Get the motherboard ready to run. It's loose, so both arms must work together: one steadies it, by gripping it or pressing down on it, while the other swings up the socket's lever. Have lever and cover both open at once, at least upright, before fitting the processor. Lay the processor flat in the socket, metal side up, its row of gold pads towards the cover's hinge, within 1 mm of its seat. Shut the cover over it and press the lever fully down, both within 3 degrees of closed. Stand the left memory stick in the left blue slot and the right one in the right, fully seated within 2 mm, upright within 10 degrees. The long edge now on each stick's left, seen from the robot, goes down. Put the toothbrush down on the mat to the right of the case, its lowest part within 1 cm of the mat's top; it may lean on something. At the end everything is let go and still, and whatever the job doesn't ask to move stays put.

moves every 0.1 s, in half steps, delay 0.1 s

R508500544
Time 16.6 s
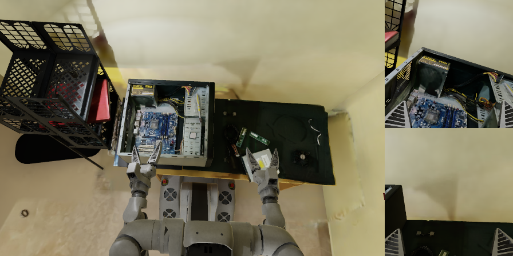C570 R586772326505533594600497496119e557738166 L453774331502534594595470509119e464734167

R516500585
R491494599488488495495
R464496592476476491495
R436492591473464489490e648652761
R455486566478474491490e641592702
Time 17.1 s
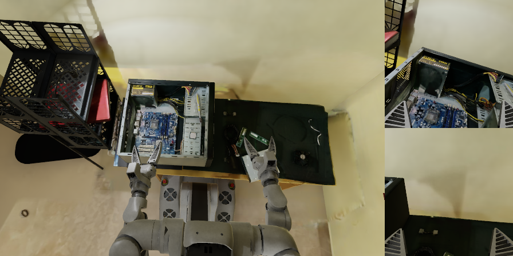C570 R582776342497544590600496506112e569763190 L453774331502534594595470509119e464734167

R461486568483470487490e715522694
R474492547479480487490e717476680
R455498560469472485490e733432721
R436498577461460484490e735388765
R424498588455472480490e732342788
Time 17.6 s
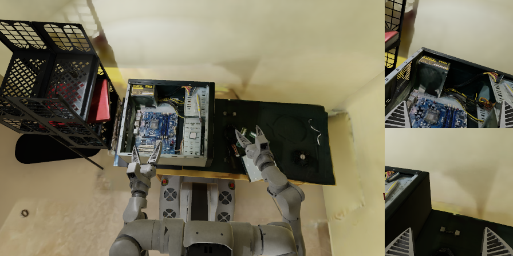C570 R569776353482553583597497523090e597771223 L453774331502534594595470509119e464734167

R430496597453488476490e750240799
R455502602451508472490e732142806
R550520590454528466490e685162736
R601542603448550462490e629112732
R622550626446568458490e563092735
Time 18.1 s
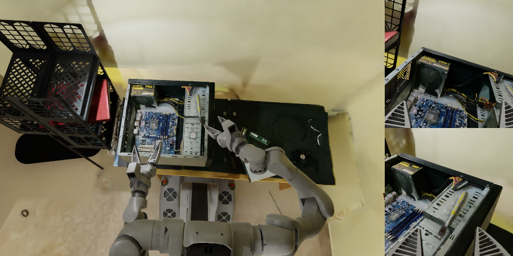C570 R526772359457561567584499554069e620752263 L453774331502534594595470509119e464734167

R625548648444578455490e495074738
R628546672446586448490e433092735
R631540698449590438490e374112724
R628528722455592430490e319142703
R617508743467588425490e270188671
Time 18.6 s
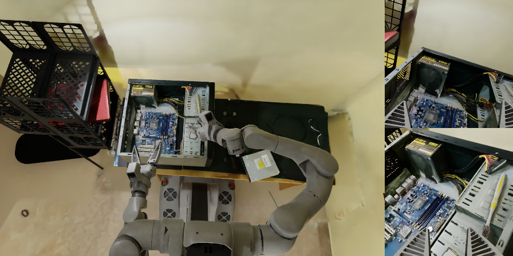C570 R506781360461580546585513551047e615724293 L453774331502534594595470509119e464734167

R601482742483578429490e254252626
R562458719495562442490e253332580
R532470663506540462490e312404541
R507500602509522478493e375458516
R484500545508506494500e442488505
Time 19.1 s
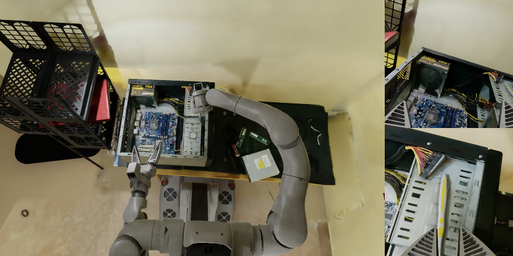C570 R517790390506593537598488516027e582694314 L453774331502534594595470509119e464734167

R488502507
R498498502
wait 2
R496514502500502500500
R494524502500504500500
R492528498500504500500
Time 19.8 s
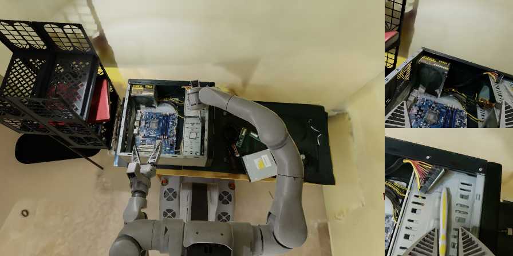C570 R515791393508592539598486514025e574693315 L453774331502534594595470509119e464734167

R496520498e488496501
R500518500e490492500
R496506504
R496508502
R498510500
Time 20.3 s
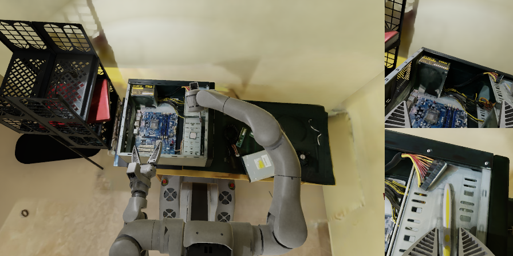C570 R514795393508592539598486513025e572694315 L453774331502534594595470509119e464734167

R500512498
R502514500
R502514500
R502510500
R500508500e494494500
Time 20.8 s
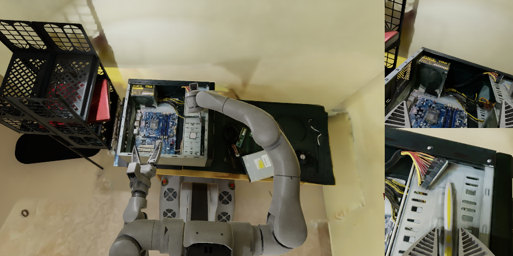C570 R514797393508592539598486513025e572695315 L453774331502534594595470509119e464734167

R500506500500502500495e494492500
R498500500500502500495
R502500500500500500490
R502500500500500500490
R502500500500500500493
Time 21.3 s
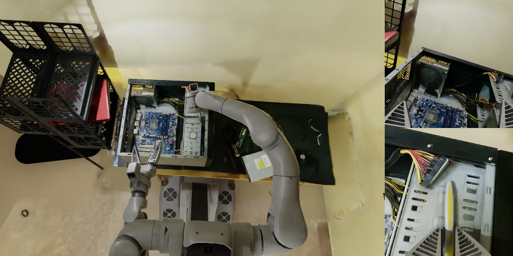C570 R513798393508592539598486512013e571694315 L453774331502534594595470509119e464734167

R502500502500500500495
R502500502500500500495
R502500500500500500495
R502502500500500500505
hold
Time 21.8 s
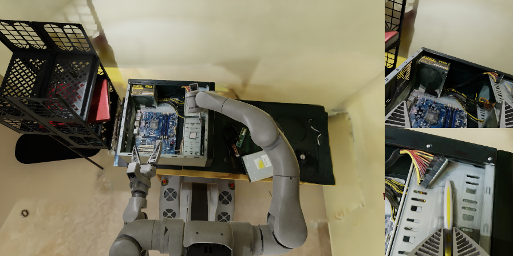C570 R514798393508592539598486512009e571694315 L453774331502534594595470509119e464734167

hold
hold
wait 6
R504476500 L488502545
R508454500 L476502589
R526424499 L480496587491506488495e463664642
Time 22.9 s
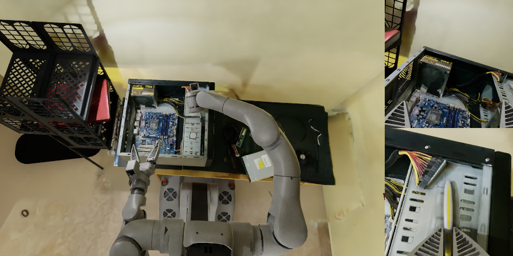C570 R515796393508592539598486512009e573692315 L451775336502536593595470510119e463741172

R542408498 L483494561479512477495e471666700
R574430501502482498500 L484492539473516473490e374614678
R552466502502482498500 L496486534481512479490e364562628
R568484497498480496500 L477496529471516477490e288516626
R590490498500468496500 L465500532463520472490e227462623
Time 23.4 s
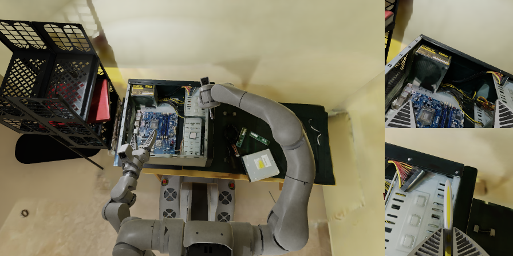C570 R527783393506592540596485521009e586681312 L449777347512545588590457509103e450765198

R618492497500466496500 L451502532452524464490e193406624
R614502497500466496500 L440510535444524459490e190360633
R610510499502466496500 L432516537438524455490e208324644
R600528499502466496500e582530462 L432536545432496453490e266326629
R590542504502466496500e572544465 L436552555432468459490e331350614
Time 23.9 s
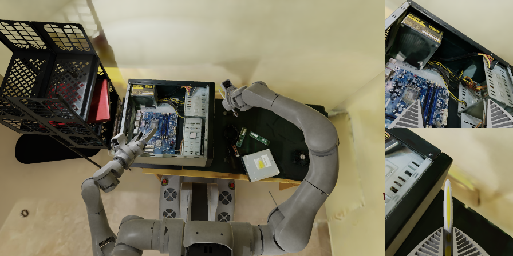C570 R553784395496590543583479551009e607679304 L450782352536557574580440508082e415757213

R574570505502468496500 L463584556436446467490e404402595
R566586507502468496500 L488604549447438478490e454446580
R557596513504466496500 L516600541461440480490
R553598520506466496500 L524592543467440484490
R551600520506466498500 L522584545473440485490e489472613
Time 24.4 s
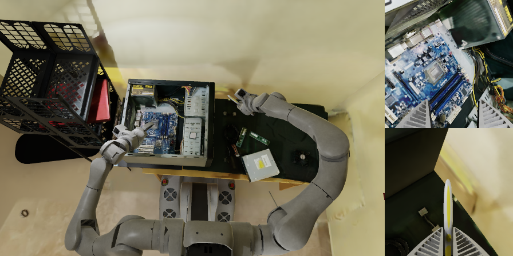C570 R572803399488589544561472574009e619691297 L450805361526578557547438563061e396740234

R551600520508468498500e515576485 L516580547477438487490e504486624
R545598516508474496500e508582490 L506566544490460494490e510498590
R534602508504480498500 L494548544500482500490e510502554
R516598503502488500500 L495552530502494500490
R500594500 L499558522502498500490
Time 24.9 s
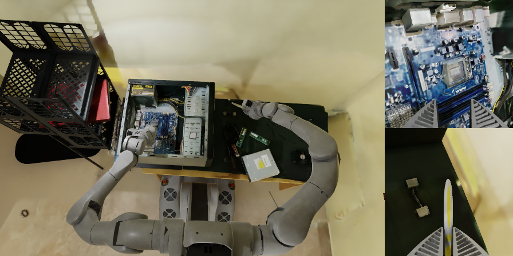C570 R584828403480587545540465585009e621707295 L455825368515584552520446582040e396739254

R492566498 L502536510502500500491
R492538500 L500506506502500500495e493478518
R494512506 L498498504e489474519
R494500506 L490492508
R494496508 L500496504
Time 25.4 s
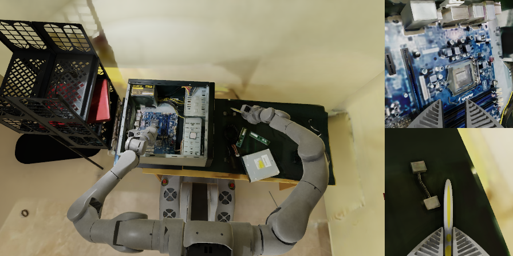C570 R584840402479587544539466586009e618716296 L455832370515584553520445581029e397739257

R494496508
R494494508
R494494506
R496496504
R498498504
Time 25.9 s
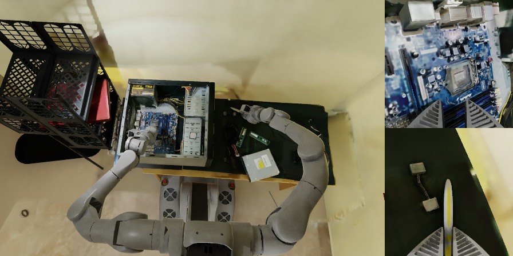C570 R584840403479587545539465585009e618716296 L455831370515584553520445581029e397738257

hold
hold
hold
hold
R500500500498500500517 L500502500
R500500500498500500517 L500506502
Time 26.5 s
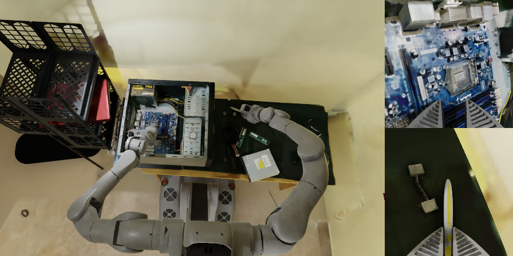C570 R584839403479587545539465585012e618716296 L455831370515584553520445581029e397738257

R500500498500502500511 L498510502
L498510502e497482518
R502464498 L500510502500502502500e495480520
R502428502 L488500511
R491412488498508502500 L494504508
